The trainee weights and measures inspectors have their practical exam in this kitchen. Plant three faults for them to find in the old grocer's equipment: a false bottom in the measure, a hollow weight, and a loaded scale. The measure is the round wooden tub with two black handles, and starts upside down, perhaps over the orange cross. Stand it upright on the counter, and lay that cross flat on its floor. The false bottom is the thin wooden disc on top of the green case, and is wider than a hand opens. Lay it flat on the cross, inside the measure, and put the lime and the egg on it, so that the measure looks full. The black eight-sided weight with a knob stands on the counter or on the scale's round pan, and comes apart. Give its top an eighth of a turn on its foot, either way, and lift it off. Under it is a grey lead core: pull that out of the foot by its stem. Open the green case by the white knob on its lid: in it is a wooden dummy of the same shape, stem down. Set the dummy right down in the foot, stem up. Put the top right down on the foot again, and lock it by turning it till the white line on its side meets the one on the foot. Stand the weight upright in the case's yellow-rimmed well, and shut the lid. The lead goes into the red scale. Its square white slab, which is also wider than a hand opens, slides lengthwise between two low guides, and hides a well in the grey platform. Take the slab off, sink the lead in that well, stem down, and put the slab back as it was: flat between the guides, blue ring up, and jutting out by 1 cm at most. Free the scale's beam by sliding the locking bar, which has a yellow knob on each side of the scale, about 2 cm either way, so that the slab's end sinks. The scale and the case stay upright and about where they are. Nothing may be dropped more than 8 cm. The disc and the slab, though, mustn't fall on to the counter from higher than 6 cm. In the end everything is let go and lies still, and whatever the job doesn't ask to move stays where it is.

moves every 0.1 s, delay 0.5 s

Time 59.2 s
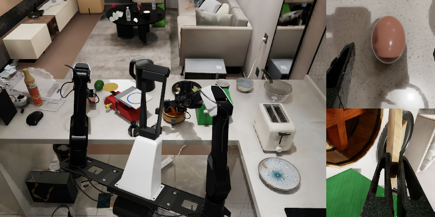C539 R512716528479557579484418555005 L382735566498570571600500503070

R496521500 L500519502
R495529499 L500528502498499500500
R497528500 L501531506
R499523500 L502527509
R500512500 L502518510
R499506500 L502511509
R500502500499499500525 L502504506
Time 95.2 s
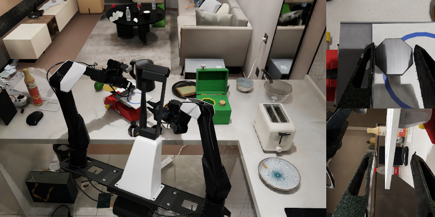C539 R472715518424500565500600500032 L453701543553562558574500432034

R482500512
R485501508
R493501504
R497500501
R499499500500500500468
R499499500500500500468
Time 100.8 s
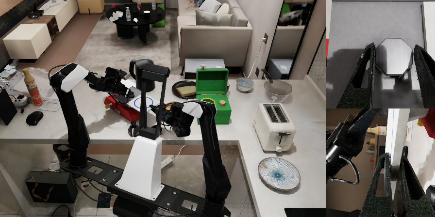C539 R476715513425499566500600501006 L451711541554561559574500433034

hold
hold
L501501500500500500515
L501501500500500500515
L500501500499500500512
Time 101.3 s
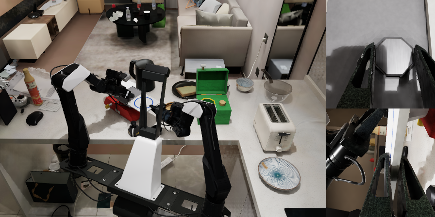C539 R476715513425499566500600501006 L451713541553561559574500432034

L499502499
hold
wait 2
L499495498
L498489497
L495475495
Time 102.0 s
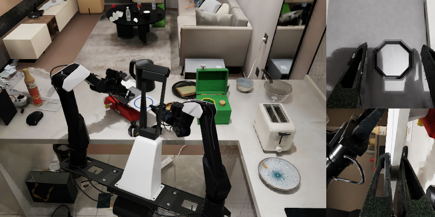C539 R476715513425499567500600501006 L451713541554561559574500432047

L493465494
L495473497
R495500505 L487484496500499500500
R491500509 L476492492497499503500
R486501512 L466500493495498505488
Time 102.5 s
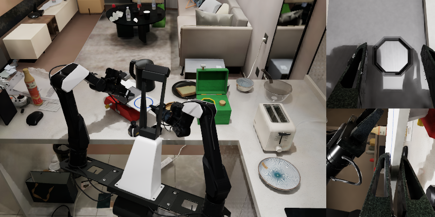C539 R476715513425499567500600501006 L450710540553563557574500432047

R483501512 L463503496496497504488
R483501512 L463510497495496505493
R482501512 L463513497495496506489
R482501512 L463517497495496506489
R482501512 L464518497494495505494
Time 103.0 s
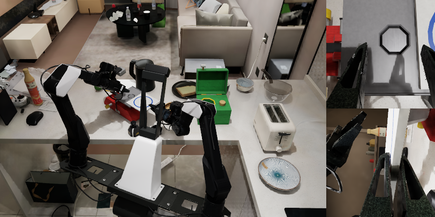C539 R474715516426500567500600500006 L442702536552565555573499432043

R485501509 L466523499494495505489
R487501507 L468527501495496505489
R488501506 L469529501494497504494
R492501503 L472530503495498503492
R495501500 L474532506496499503493
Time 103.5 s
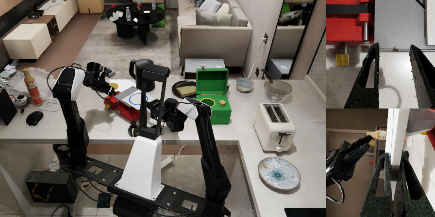C539 R467715523426500567500600500006 L425708534545573551575500434026

R496501499 L477533505496500502500
R496501499499499500524 L479534506497500501500
R497501499499499500524 L481534507497501501500
R498500499500499500517 L486527504497501501500
R499498500 L490519503498501500492
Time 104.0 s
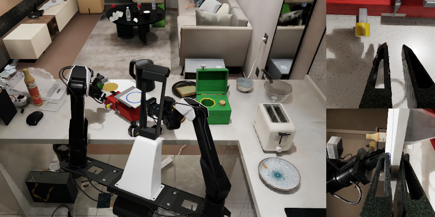C539 R464715525426500567500600501006 L412721536539579547576502435009

R499498500 L492515503499502500492
L495509502
L497505500
R503500496
R507499494
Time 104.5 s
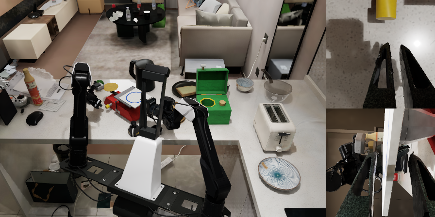C539 R463715526426501567501600500028 L405734539539581543574501433001

R510499491
R512496492
R511496493
R509497494
R508497494
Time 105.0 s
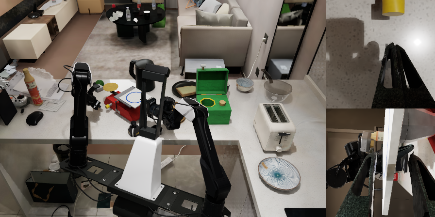C539 R463717524425501566501600499028 L403736540539582542573500432000

R506497497
R506497498
R507497496
R508497495
R505498497
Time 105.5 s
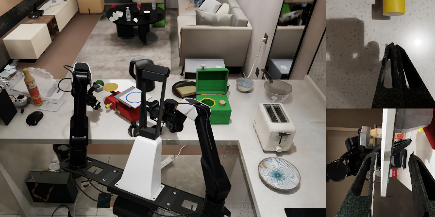C539 R467716520425501566501600499028 L403736540539582543573500432000

R503497500
R502498500
R502498500500501500471
R502498500500501500471
R501497500501500500485
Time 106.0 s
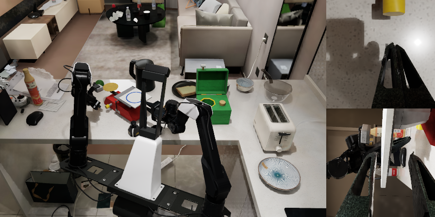C539 R469716519425501566501600499028 L403736540539582542573500432000

R501498501
hold
hold
hold
hold
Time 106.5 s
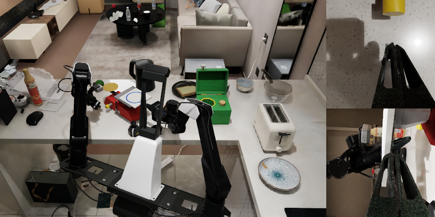C539 R470716519425501566501600500000 L403736540539582542573500432000

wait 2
R496500503
R493500506
R488501509
R485504511
R482504512
R482504512
R484505510
R487505507
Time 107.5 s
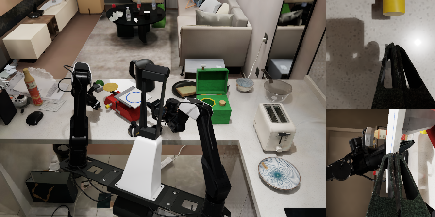C539 R469714521426499567500600501000 L403736540539582542573500432000

R492505504
R495505500
R497505499 L504505503
R497505499 L507510506
R502503494 L514515511
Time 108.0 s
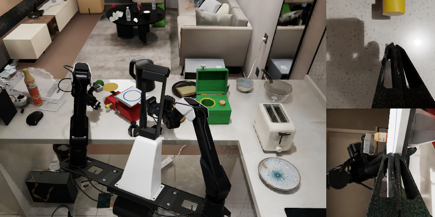C539 R462714527425499567500600501000 L403736540539582542573500432000

R506501490 L518517515
R520496488498500496514 L518511514
R531490489500501493507 L515505511
R531484495501501494500 L510500509
R532485500501501491500 L509499509
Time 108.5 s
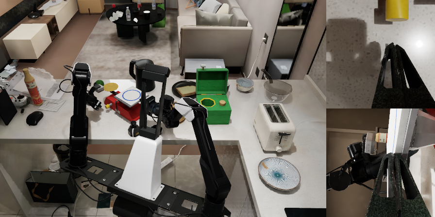C539 R462714527425499567500600502000 L405739542538582544574501433000

R536489502501501486505 L509499509
R533490503501501488505 L508499508
R534487505501501489510 L505500505
R536489504501500486508 L503500502
R533489504501501488500 L502500501
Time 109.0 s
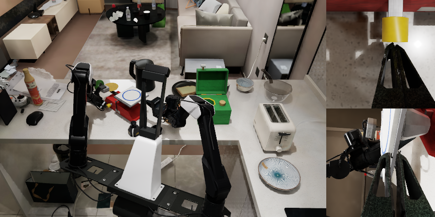C539 R472714523425510566513599500004 L410742547538582542574500433000

R534486505502502489507 L502500501
R536489504501501486507 L502500501
R532490504501501488500 L502500501
R534488506502502489508 L499500498
R537490505501501486507 L496500495
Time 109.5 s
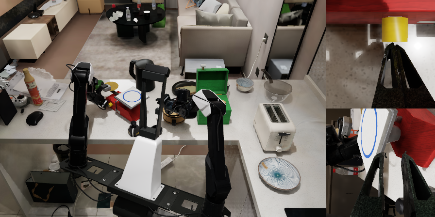C539 R488712524430527566536593500015 L412741549539582543574500432000

R533491505500502488500 L495500495
R533489505501502488507 L490498490500499500514
R536491504501501485507 L486496485500499500506
R533492504501502488500 L486496486
R533491504501502488508 L489486489500498501510
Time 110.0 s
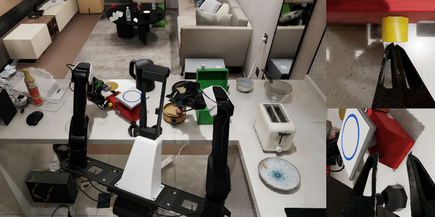C539 R503710525438543565558582502027 L412742548539582542573500432000

R536493503500501485507 L491477491500499500514
R532492504501501488500 L493475495501499500508
R532491505501502488508 L493474499501499501516
R536493504500501485508 L495472497501499501515
R531493504501501488500 L496475499502499501508
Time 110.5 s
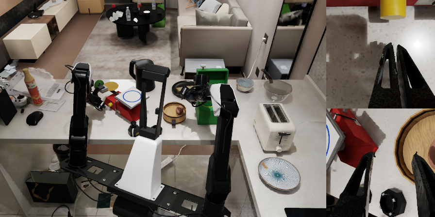C539 R519707527449555567575566502037 L408740543539582541574499432008

R532494504501502488507 L497482499501500501506
R535495503500501485507 L497488499500500500506
R532494504500501488500 L498491499
R531496504500501488507 L498495499
R534498504500501486507 L499497499
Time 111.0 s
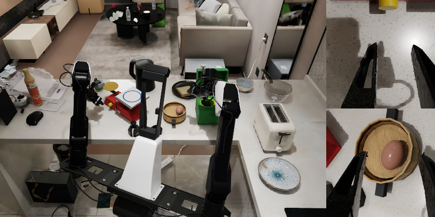C539 R535704529464564568588547503047 L406728541539582542574500432030

R531498504500502488500 L499498499
R527497503500502490507 L499499499
R522498502500501491507 L499499500
R520499502500501492500
R517500502499501493500
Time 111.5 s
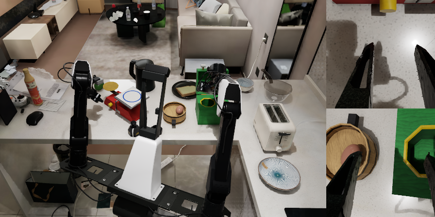C539 R551702530480570568597524503059 L405725541540582542573499432035

R514500501499501495500
R510500501500500497500
R508501501500500497500
R508500501500501497500
R508500501500501496500
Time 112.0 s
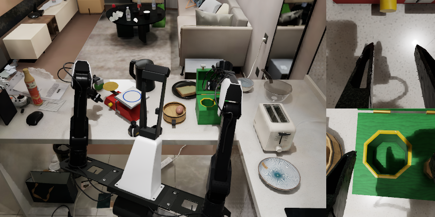C539 R561700531493572569600508502066 L405725541539582542574499432035

R509500500499500496500
R507500501
R505501501
R502502500
R501502500
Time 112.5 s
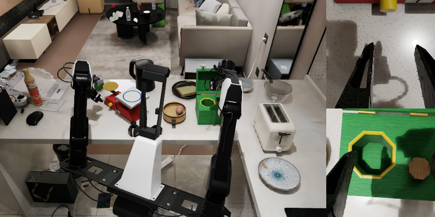C539 R565699532497572569600502502066 L405725541539582542574499432035

hold
hold
hold
hold
hold
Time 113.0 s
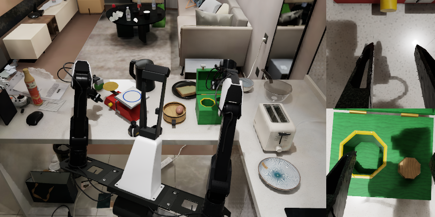C539 R567699532498573569600500502066 L405725541539582542574499432035

hold
R502505497 L504496496501499498500
R505510495499501499500 L509493492501499496500
R511520490496501499500 L518487486503499492500
R515524487495501500500 L525484483504499488500
R516522487496501500500 L524485483504500490500
R513521491497501499493 L526485485503502490500
R511520494497501499493 L530483486503502488500
R510521495497501500500 L532482485503503488500
R507514497 L522489489503503493500
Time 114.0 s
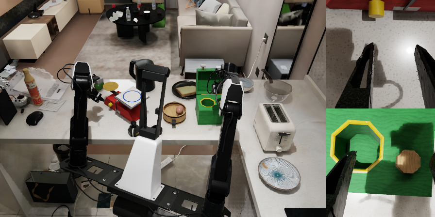C539 R571707529499576565600500502066 L411720537547575546575494435035

R503515503 L523489491503504492500
R500515510 L529487491502504489500
R500518513 L535484489503506488500
R500514509 L523490491502505492500
R499510506 L524491492502505492500
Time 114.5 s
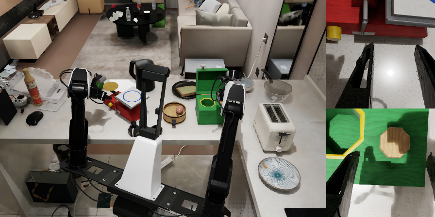C539 R576716526500579562600500500060 L423712531560564549572484433035

R499507506 L530489494502505490500
R499507508 L538486491503508488500
R499506505 L526492492501506492500
R499504502 L526493492501506492500
L531492494501505490500
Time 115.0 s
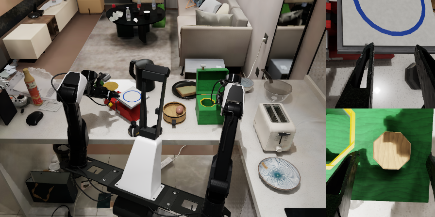C539 R577723529500579561600500500060 L435706528571552547566474429035

L538491491501508489500
L526496492500506493500
R499499501500500500460 L527497493500506493500
R500499501500500500460 L533495494500506490500
R500500500500500500460 L539495491500507489500
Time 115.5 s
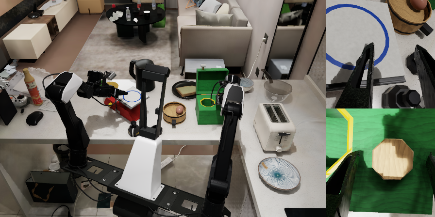C539 R577724531500579561600500500060 L450699526583536544555468423035

R500501499499500500467 L526500492499505494500
R500500500499500500467 L527500491499505493500
R500500500499500500467 L533497492500505491500
L534499490500506492500
L526501492500505494500
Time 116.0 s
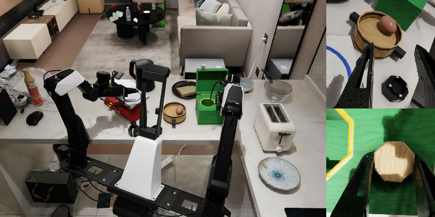C539 R576724531500579562600499500033 L465694523591521537542462417035

L520500493500504495500
L512501496499502497500
L506502498
R500495500 L502501499
R500489500 L502501499
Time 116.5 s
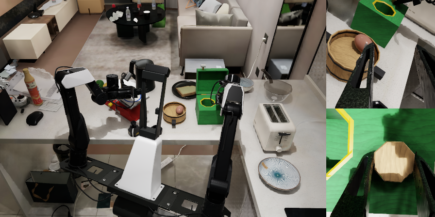C539 R577724531500579561600499500033 L478693520595508530531459414035

R500481500 L501501499
R500476501 L501501498
R496476499500500504490
R492477498500501507490
R484483495498501512490
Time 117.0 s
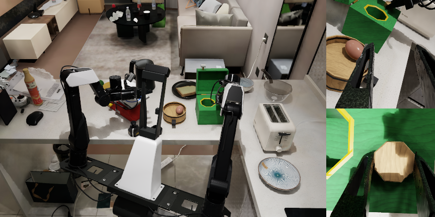C539 R576723531500580560600500500033 L480693520596506529529458414035

R478487494497501516490
R475489494496502518490
R474492494496502518490
R473493494497502518490
R472493493497502518490
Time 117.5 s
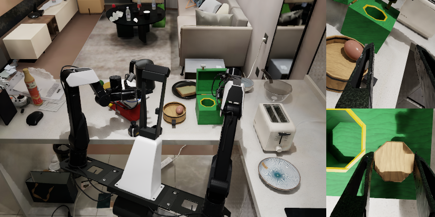C539 R573714530493581559600509499033 L481693519596506528528457414035

R471493492496502519490
R470492493497502519490
R470493493497502519490
R469493493498502518490
R469493494498502518490
